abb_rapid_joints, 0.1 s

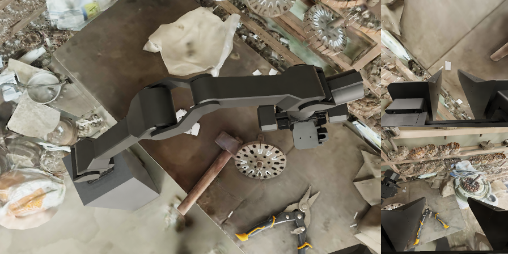R joints -1 70 73 -44 1 0, 351 -237 276, 75 -3 -66, -2 -100 2, 86. L joints -19 131 113 -52 0 99, 497 61 65, 31 -10 -94, -83 45 -32, 32. Camera 148 3 749, 15 25 -96, 86 -51 0
T_ROB_R: MoveAbsJ [-0.5,70.0,72.8,-44.3,1.3,-0.3], vmax, fine, tool0;
T_ROB_R: g_MoveTo 85.7;
T_ROB_L: MoveAbsJ [-19.2,131.2,112.5,-52.0,-0.3,98.8], vmax, fine, tool0;
T_ROB_L: g_MoveTo 31.8;

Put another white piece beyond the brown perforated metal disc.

T_ROB_R: g_MoveTo 86.0;
T_ROB_L: MoveAbsJ [-18.9,128.6,108.7,-52.0,-0.4,100.0], vmax, fine, tool0;
T_ROB_L: g_MoveTo 31.7;
